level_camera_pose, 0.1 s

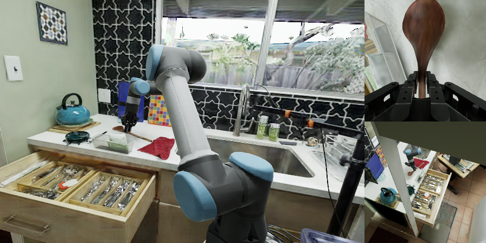R -294 367 1029, -13 96 -23, 51 26 82, 15. Camera 703, 2 27 96, 100 -7 0
R427592507487596477551526582015

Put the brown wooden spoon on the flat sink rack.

R427592508487596477551526582000
